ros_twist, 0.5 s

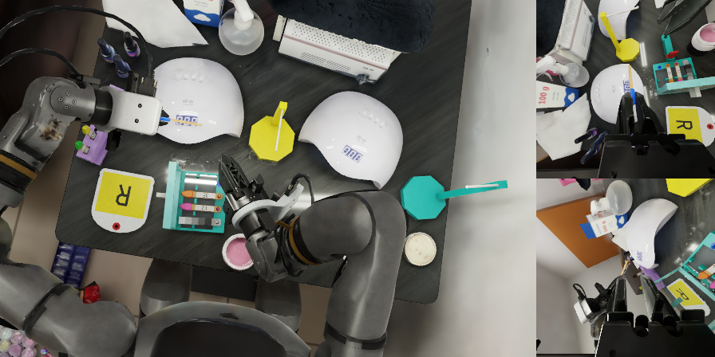R 260 40 154, 74 56 -37, -48 5 -88, 20. L 313 149 158, 19 -65 -73, -97 -2 -23, 5. Camera 146 30 859, 15 -9 -99, 17 -98 11

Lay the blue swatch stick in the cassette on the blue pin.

right_twist: {linear: {x: 0.000, y: 0.000, z: 0.000}, angular: {x: 0.00, y: 0.00, z: 0.00}}
right_gripper: {position: 0.021}
left_twist: {linear: {x: -0.015, y: -0.028, z: -0.010}, angular: {x: -0.26, y: 0.39, z: 0.20}}
left_gripper: {position: 0.001}
